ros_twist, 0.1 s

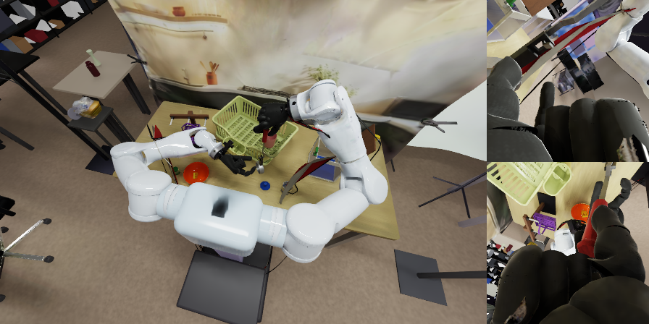R 339 -59 469, -29 9 -95, -26 -97 -1, 15, tips 19 -127 204, 12 -160 187, -4 -126 111, 10 -126 101, 20 -115 89. L 314 -24 280, 51 -77 -38, -84 -55 -1, 36, tips 5 133 199, 13 175 191, -1 135 104, 16 126 89, 28 121 85. Camera -138 -92 1042, 50 12 -86, 24 -97 0

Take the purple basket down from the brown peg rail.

right_twist: {linear: {x: 0.000, y: 0.000, z: 0.000}, angular: {x: 0.00, y: 0.00, z: 0.00}}
right_gripper: {position: 0.000}
right_thumb: {thumb_x: 0.000, thumb_y: 0.000, thumb_z: 0.000}
right_index: {index_x: 0.000, index_y: 0.000, index_z: 0.000}
right_middle: {middle_x: 0.000, middle_y: 0.000, middle_z: 0.000}
right_ring: {ring_x: 0.000, ring_y: 0.000, ring_z: 0.000}
right_little: {little_x: 0.000, little_y: 0.000, little_z: 0.000}
left_twist: {linear: {x: -0.013, y: 0.021, z: 0.012}, angular: {x: 0.00, y: 0.00, z: 0.00}}
left_gripper: {position: 0.040}
left_thumb: {thumb_x: 0.000, thumb_y: 0.000, thumb_z: 0.000}
left_index: {index_x: 0.000, index_y: 0.000, index_z: 0.000}
left_middle: {middle_x: 0.000, middle_y: 0.000, middle_z: 0.000}
left_ring: {ring_x: 0.000, ring_y: 0.000, ring_z: 0.000}
left_little: {little_x: 0.000, little_y: 0.000, little_z: 0.000}
